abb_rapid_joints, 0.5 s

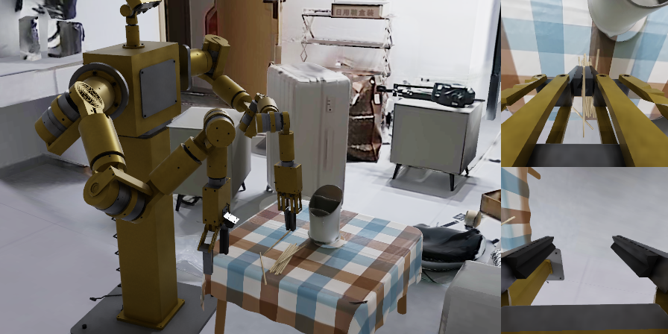R joints -48 41 85 -99 56 135 27, 424 -461 219, -3 0 -100, 2 -100 0, 91. L joints 20 104 -15 -38 -58 88 -146, 465 86 85, 7 3 -100, 98 -17 6, 4. Camera 934 -1617 943, -32 88 -34, 94 34 0
T_ROB_R: MoveAbsJ [-48.5,41.2,85.1,-98.7,56.4,134.7,27.1], vmax, fine, tool0;
T_ROB_R: g_MoveTo 91.0;
T_ROB_L: MoveAbsJ [19.6,104.4,-15.4,-38.0,-57.7,88.3,-146.4], vmax, fine, tool0;
T_ROB_L: g_MoveTo 3.8;

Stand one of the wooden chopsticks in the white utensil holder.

T_ROB_L: MoveAbsJ [4.5,114.7,13.7,-28.5,-74.7,91.8,-126.0], vmax, fine, tool0;
T_ROB_L: g_MoveTo 0.0;
